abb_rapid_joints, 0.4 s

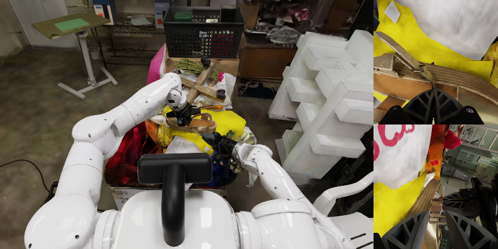R joints -80 -47 67 -97 -68 -29 -3, 514 -94 465, 61 78 -15, -15 30 94, 22. L joints 5 -79 -9 -57 31 -44 -63, 596 -21 465, 29 -24 -93, 7 97 -23, 2. Camera -162 -18 1173, 72 0 -69, 1 -100 0
T_ROB_R: MoveAbsJ [-79.6,-46.7,66.7,-96.7,-68.2,-29.4,-2.7], vmax, fine, tool0;
T_ROB_R: g_MoveTo 22.2;
T_ROB_L: MoveAbsJ [5.4,-78.9,-8.7,-56.9,30.8,-43.8,-63.0], vmax, fine, tool0;
T_ROB_L: g_MoveTo 2.3;

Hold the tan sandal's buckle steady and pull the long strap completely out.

T_ROB_R: MoveAbsJ [-78.5,-46.5,67.0,-95.5,-67.9,-30.4,-2.8], vmax, fine, tool0;
T_ROB_R: g_MoveTo 17.7;
T_ROB_L: g_MoveTo 0.0;
